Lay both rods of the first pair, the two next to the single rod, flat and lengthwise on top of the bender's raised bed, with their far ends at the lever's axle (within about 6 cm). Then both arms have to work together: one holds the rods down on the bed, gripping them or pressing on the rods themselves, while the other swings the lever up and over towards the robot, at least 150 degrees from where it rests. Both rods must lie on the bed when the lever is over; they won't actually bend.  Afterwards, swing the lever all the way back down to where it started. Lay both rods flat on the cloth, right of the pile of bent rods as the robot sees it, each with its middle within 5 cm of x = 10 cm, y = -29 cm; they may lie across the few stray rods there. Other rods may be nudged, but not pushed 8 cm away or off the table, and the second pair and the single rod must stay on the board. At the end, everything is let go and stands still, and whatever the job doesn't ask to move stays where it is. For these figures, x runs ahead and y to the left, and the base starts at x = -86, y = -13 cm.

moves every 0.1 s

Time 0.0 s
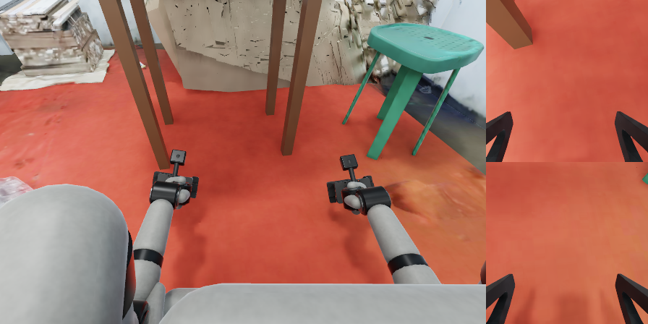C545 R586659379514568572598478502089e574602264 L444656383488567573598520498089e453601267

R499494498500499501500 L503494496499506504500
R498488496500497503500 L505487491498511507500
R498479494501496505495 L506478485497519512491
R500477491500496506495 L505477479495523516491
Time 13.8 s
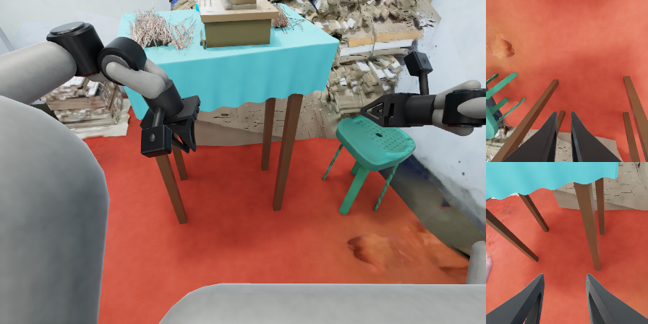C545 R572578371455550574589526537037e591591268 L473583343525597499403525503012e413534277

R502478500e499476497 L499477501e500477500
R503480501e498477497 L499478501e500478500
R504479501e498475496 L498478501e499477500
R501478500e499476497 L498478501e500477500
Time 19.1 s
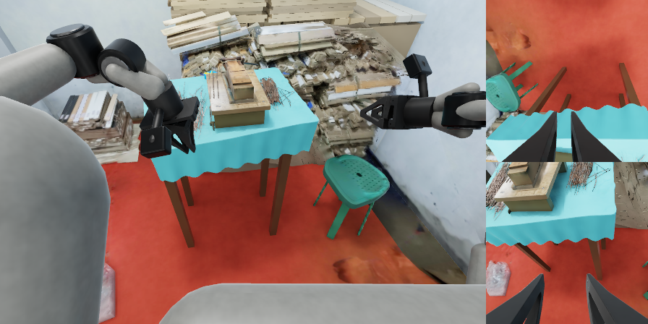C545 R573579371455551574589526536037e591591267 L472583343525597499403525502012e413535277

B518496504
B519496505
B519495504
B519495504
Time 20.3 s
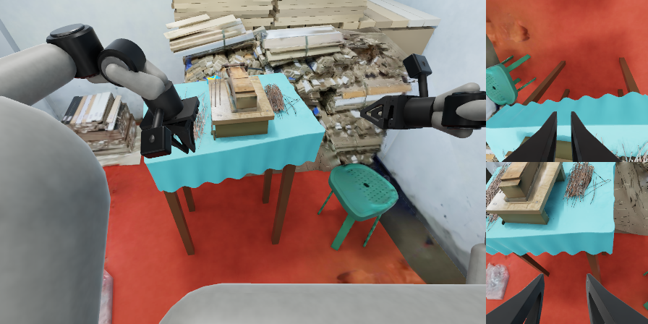C545 R573579371455551574589526536037e591591267 L472583343525597499403525502012e413535277

B519495505
B519495504
B519495504
B519495504
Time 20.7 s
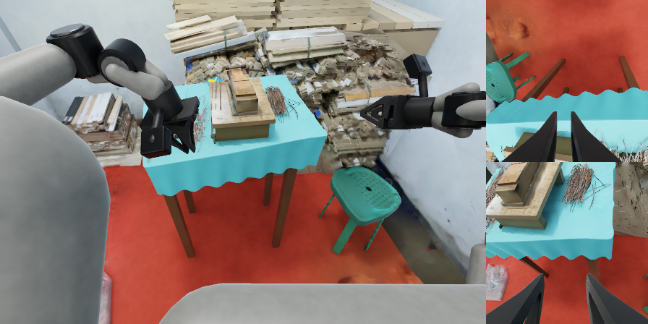C545 R573579371455551574589526536037e591591267 L472583343525597499403525502012e413535277

B519496505
B519496505
B519496504
B519495504
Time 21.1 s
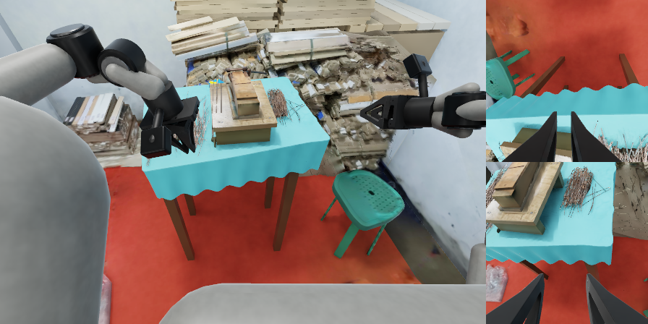C545 R573579371455551574589526536037e591591267 L472583343525597499403525502012e413535277

B519495504
B520495504
B520495505
B520495505
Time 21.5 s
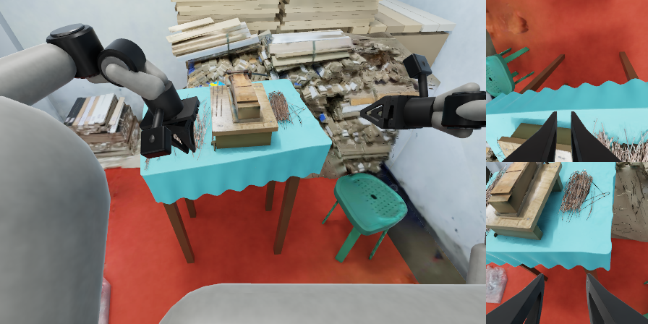C545 R573579371455551574589526536037e591591267 L472583343525597499403525502012e413535277

B519495504
B519495504
B519495504
B519495504
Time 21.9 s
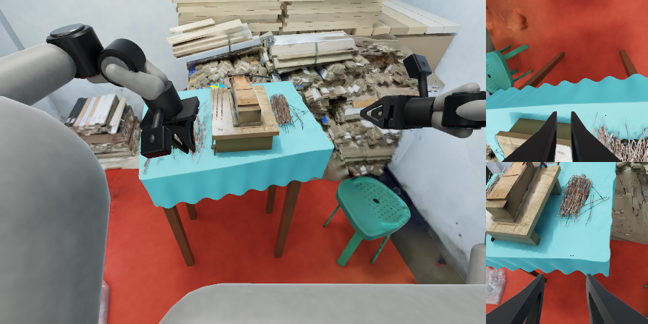C545 R573579371455551574589526536037e591591267 L472583343525597499403525502012e413535277

B519495505
B519496504
B519496504
B519496505
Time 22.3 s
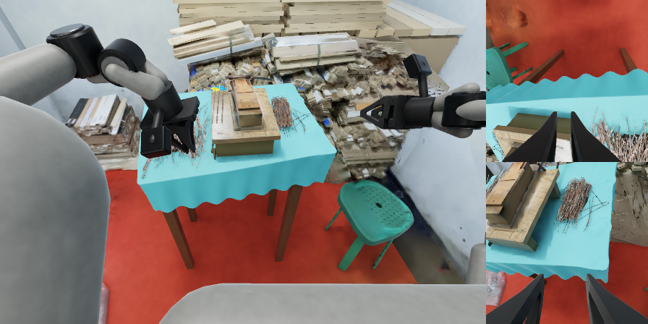C545 R573579371455551574589526536037e591591267 L472583343525597499403525502012e413535277

B519495505
B519495504
B519495504
B519495504
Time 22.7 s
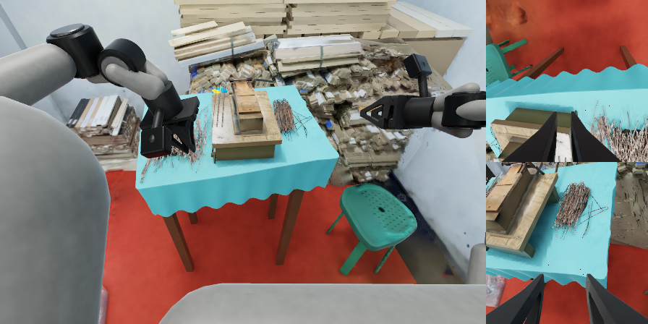C545 R573579371455551574589526536037e591591267 L472583343525597499403525502012e413535277

B519495504
B519495504
B519495505
B519495505
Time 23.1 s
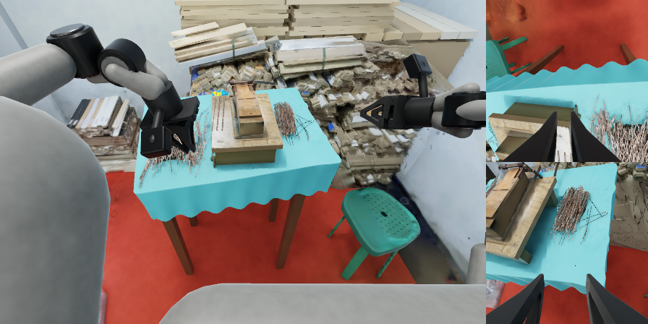C545 R573579371455551574589526536037e591591267 L472583343525597499403525502012e413535277

B519495505
B519495504
B519495504
B519495504
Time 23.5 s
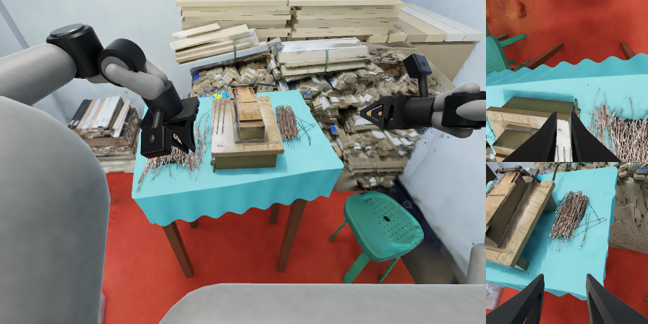C545 R573579371455551574589526536037e591591267 L472583343525597499403525502012e413535277

B519495504
B519495504
B519495504
B519496504
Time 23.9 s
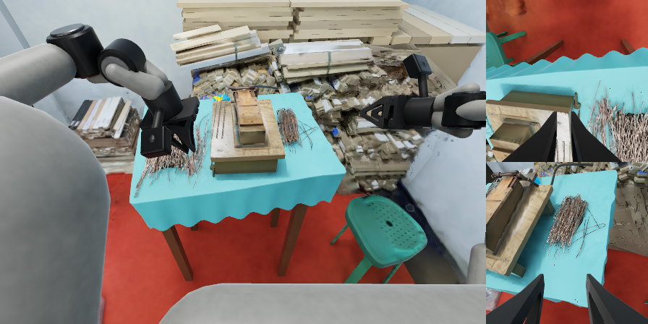C545 R573579371455551574589526536037e591591267 L472583343525597499403525502012e413535277

B519496505
B519496505
B519495505
B519495504
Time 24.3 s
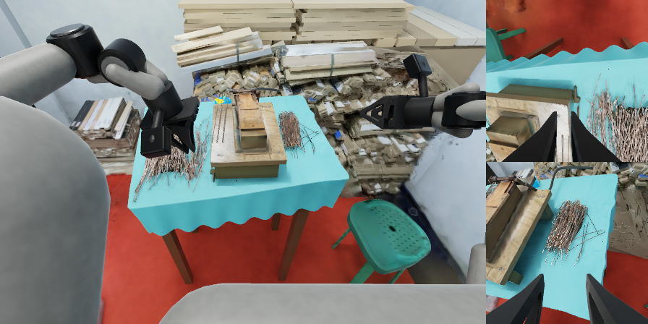C545 R573579371455551574589526536037e591591267 L472583343525597499403525502012e413535277

B519495504
B519495504
B519495504
B519495504
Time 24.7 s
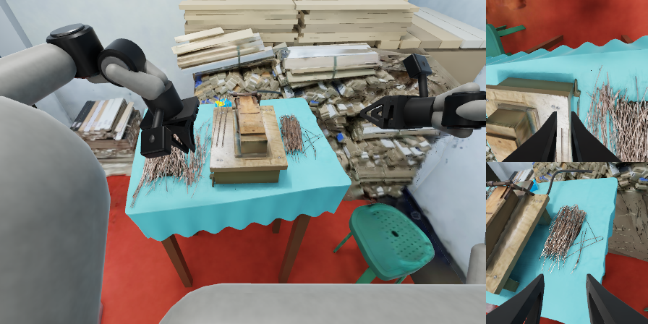C545 R573579371455551574589526536037e591591267 L472583343525597499403525502012e413535277

B519495504
B519495505
B519495505
B519495504
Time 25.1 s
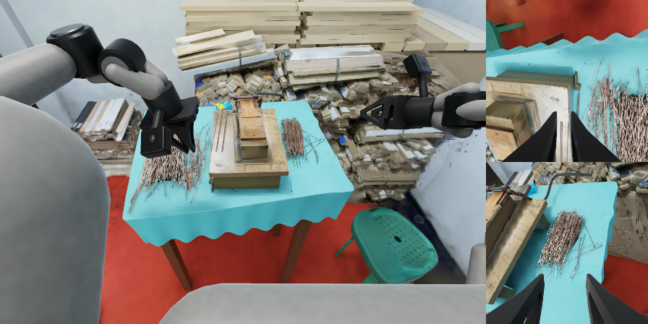C545 R573579371455551574589526536037e591591267 L472583343525597499403525502012e413535277

B519495504
B519495504
B519495504
B519495505
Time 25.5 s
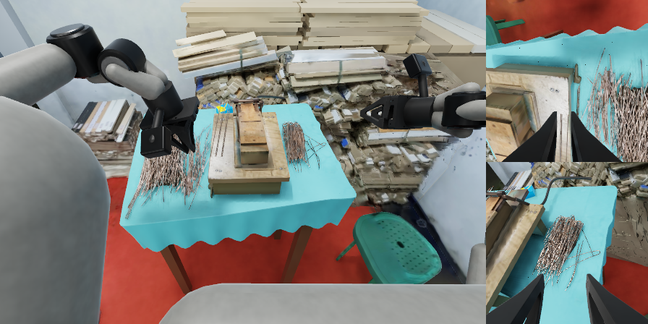C545 R573579371455551574589526536037e591591267 L472583343525597499403525502012e413535277

B519495505
B519495504
B519495504
B519495504
